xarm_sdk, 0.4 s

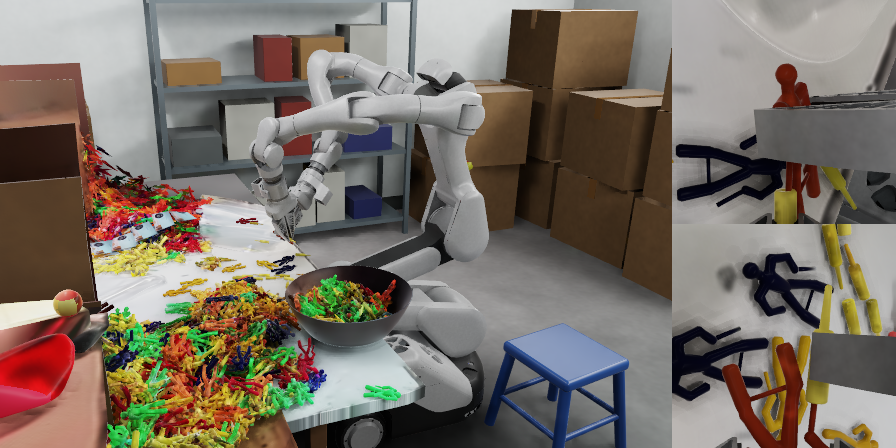R 471 -142 89, 61 31 -73, 56 48 67, 38. L 462 -88 97, -26 -29 -92, -84 -40 37, 7. Camera 975 1743 833, -33 -88 -34, -94 35 0
right.set_servo_cartesian([471.2, -142.3, 89.2, 137.3, 6.8, 124.0])
right.set_gripper_position(266)
left.set_servo_cartesian([462.5, -88.1, 97.4, 158.3, -7.7, -61.2])
left.set_gripper_position(51)

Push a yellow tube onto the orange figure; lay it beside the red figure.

right.set_servo_cartesian([471.1, -142.3, 89.0, 137.4, 6.8, 124.0])
right.set_gripper_position(216)
left.set_servo_cartesian([466.1, -97.2, 97.2, 158.2, -7.8, -61.3])
left.set_gripper_position(4)
